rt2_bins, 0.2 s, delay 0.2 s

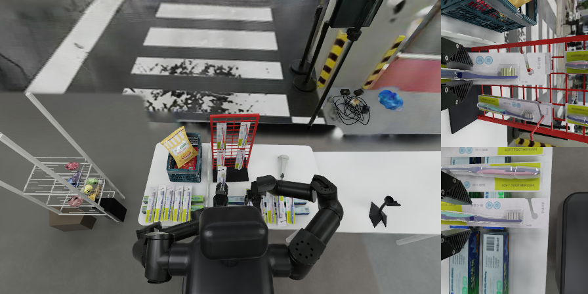R 372 -157 104, 8 0 -100, -1 100 0, 36. L 445 17 188, 92 -8 -37, -9 -100 0, 21. Camera -89 33 1429, 54 0 -84, 1 -100 1

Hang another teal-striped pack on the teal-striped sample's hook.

0 128 128 117 128 128 128 169 133 128 125 128 128 128 222
